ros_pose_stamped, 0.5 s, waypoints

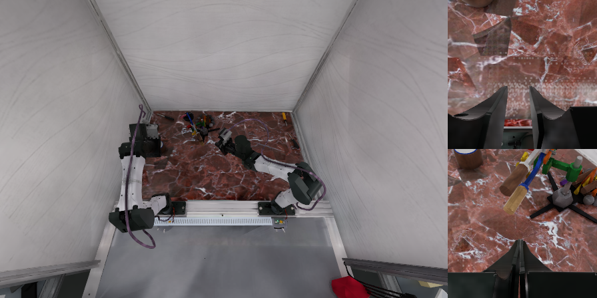R 309 34 203, 58 79 -20, 81 -58 7, 0. L 235 335 229, 57 1 -82, 1 -100 0, 21. Camera -178 4 964, 51 -1 -86, 0 -100 1
right_pose: {position: {x: 0.3086, y: 0.0336, z: 0.2026}, orientation: {x: -0.679, y: -0.373, z: -0.574, w: 0.265}}
right_gripper: {position: 0.0000}
left_pose: {position: {x: 0.2352, y: 0.3351, z: 0.2288}, orientation: {x: -0.953, y: -0.003, z: -0.301, w: 0.003}}
left_gripper: {position: 0.0210}

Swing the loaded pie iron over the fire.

right_pose: {position: {x: 0.3445, y: 0.0531, z: 0.1905}, orientation: {x: -0.560, y: -0.500, z: -0.515, w: 0.413}}
left_pose: {position: {x: 0.2349, y: 0.3350, z: 0.2286}, orientation: {x: -0.954, y: -0.003, z: -0.301, w: 0.003}}
left_gripper: {position: 0.0206}
